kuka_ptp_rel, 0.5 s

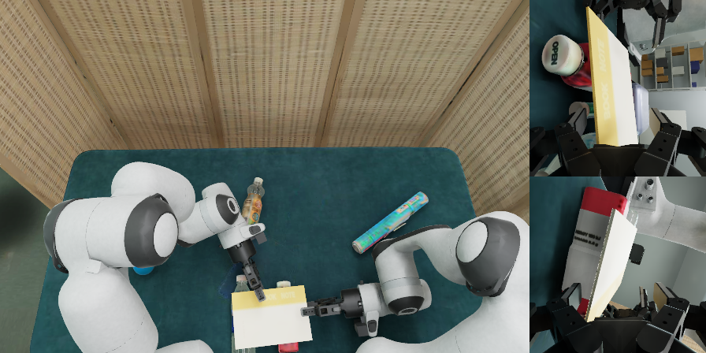R joints -40 30 23 -162 64 114 25, 188 -66 75, -15 98 -16, -29 11 95, 80. L joints 21 31 -30 -138 -26 105 32, 222 55 81, -82 -45 -35, -37 -5 93, 70. Camera 38 29 1158, 46 3 -89, 5 -100 -1

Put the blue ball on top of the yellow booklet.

R: PTP_REL {A1 -2.24, A2 -1.09, A3 -6.03, A4 2.38, A5 -8.75, A6 -3.59, A7 2.40}
R: GRIP(80.4)
L: PTP_REL {A1 -0.04, A2 2.30, A3 1.48, A4 6.42, A5 2.04, A6 -4.18, A7 -1.47}
L: GRIP(70.1)
